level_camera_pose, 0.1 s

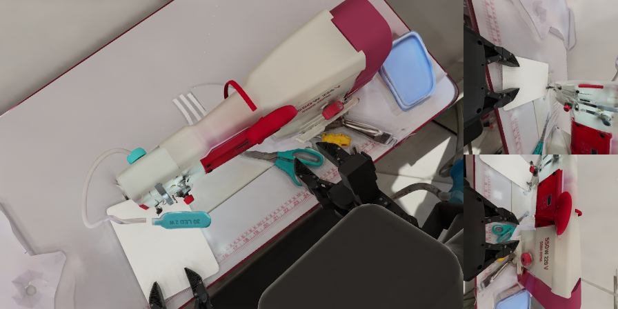R 148 968 186, -45 64 62, 81 0 59, 45. L -114 1077 -41, -34 55 76, 91 -1 42, 61. Camera 1093, 0 98 19, 100 0 0
R537742296455564562581500559045 L471769240466555576591499542061

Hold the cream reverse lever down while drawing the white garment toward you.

L468770238465556575591500542060
